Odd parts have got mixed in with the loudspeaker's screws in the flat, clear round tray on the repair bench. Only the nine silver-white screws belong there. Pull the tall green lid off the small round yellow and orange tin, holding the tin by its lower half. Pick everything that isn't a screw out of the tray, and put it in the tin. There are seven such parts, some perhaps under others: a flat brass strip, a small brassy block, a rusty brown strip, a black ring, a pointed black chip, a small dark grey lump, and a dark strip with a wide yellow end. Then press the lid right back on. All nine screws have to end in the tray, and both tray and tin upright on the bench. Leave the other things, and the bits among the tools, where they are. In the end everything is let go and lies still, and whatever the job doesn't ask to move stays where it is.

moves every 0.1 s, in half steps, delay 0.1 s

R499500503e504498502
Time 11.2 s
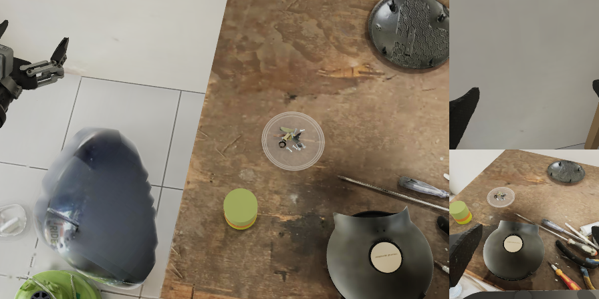C570 R573668269480557580597499524101e548642130 L422706380527528592596503471101e382703223

R499502510499494498500e517490508
R497504521499486498500e538478519
R498510530499480498500e554466530
R496516538498476497500e566456541
R492522548496472498500e577450555
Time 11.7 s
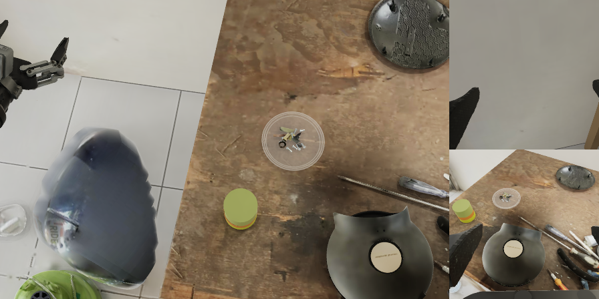C570 R572668275472557577593497536101e556637135 L422706380527528592596503471101e382703223

R485530555496468498500e584446572
R481538559496464498500e584446589
R472548560493462497500e583448606
R464558563492460498500e580452622
R453568560493456500500e571458638
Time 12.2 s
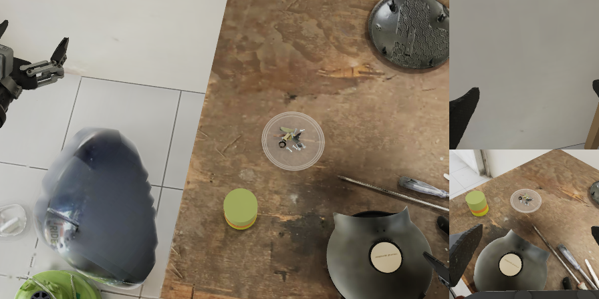C570 R563677292448560561574495568101e578624161 L422706380527528592596503471101e382703223

R445578559493454500500e559468650
R437586554493456500500e542480656
R428590548493456500500e527494658
R422596538494454502500e512506658
R418594531495456503500e497514656
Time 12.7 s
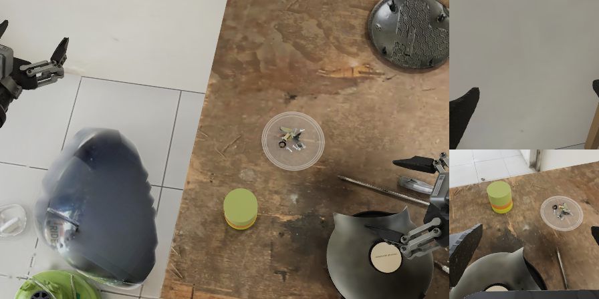C570 R544697306427561531537498593101e588620199 L422706380527528592596503471101e382703223

R418594521494458502500e485524644
R418590512497460502500e474532630
R419584506498464504500e467534616
R425576498498468504500e463536599
R436566496499474503500e463534580
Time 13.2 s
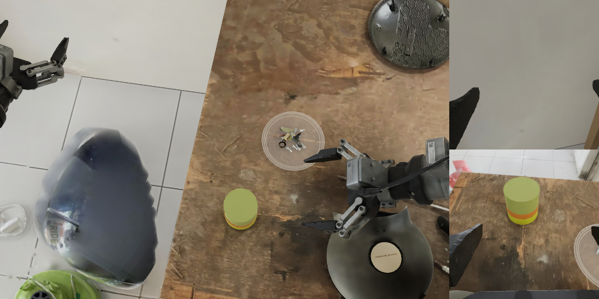C570 R521718309419559502502500600101e583626232 L422706380527528592596503471101e382703223

R446554494499478503500e467530561
R462538493498484501500e474524545
R479522497500492500500e484512524
R494510499e494504509
R499506498
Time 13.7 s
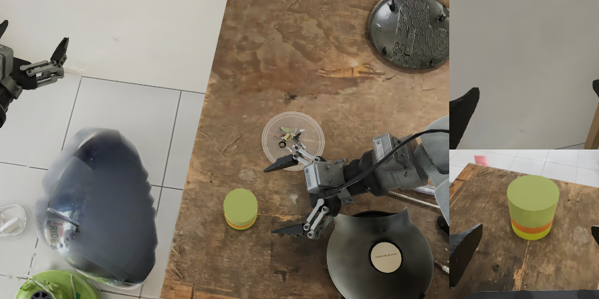C570 R512726308419557492490500599101e577631243 L422706380527528592596503471101e382703223

hold
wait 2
L512494500500502500500e498500504
L548480501502512499500e492496517
L598458497504524500500e484492534
L641444487506534501500e476488548
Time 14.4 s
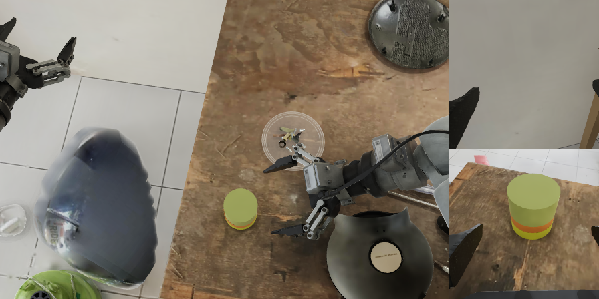C570 R512726308419558492490500599101e577631243 L431703380534527590593503464101e380701227

L676438467506542501500e469482560
L694442444505550504500e465476567
L698456417503556508500e460468575
L688476393500556512500e458460579
L667502371496556517500e455454578
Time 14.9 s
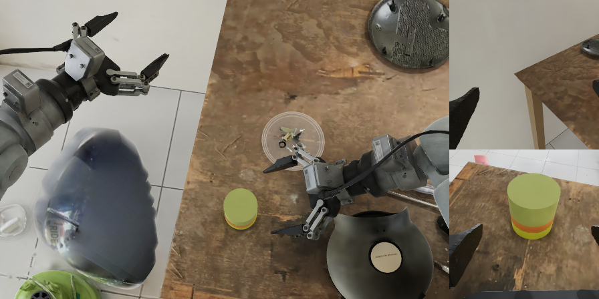C570 R512726308419558492490500599101e577631243 L477691364568528567569507428101e371695243

L642528354492556521500e454448577
L605550348492552524500e455442571
L568570350488548526500e457440563
L535584357485542528500e460440556
L506584375487536527500e463444547
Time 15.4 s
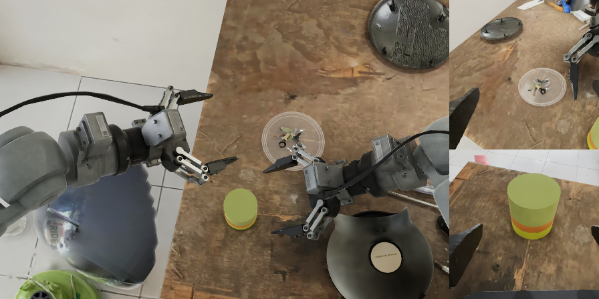C570 R512726308419558492490500599101e577631243 L501705326582549528529507405101e360682259

L488578392487530525500e467448537
L476568413488522522500e473456529
L477550437489514516500e481468519
L484530463494508509500e489480512
L493512485e496492505
